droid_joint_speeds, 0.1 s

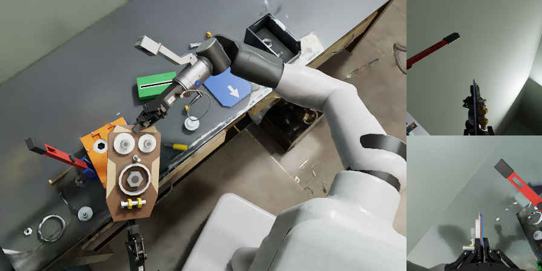R joints 18 46 -14 -91 81 51 48, 442 -114 295, 21 98 2, 62 -12 -78, 4. L joints 15 27 19 -92 -81 12 -63, 352 73 192, 47 -73 50, -62 12 77, 29. Camera 193 22 965, 16 -28 -95, -87 -49 0

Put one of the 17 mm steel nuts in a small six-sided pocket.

[0.22, 0.46, -0.13, -0.09, 0.32, 0.04, -0.32, 1.00, 0.26, 0.56, -0.34, -0.31, 0.00, 0.19, 0.58, 0.58]
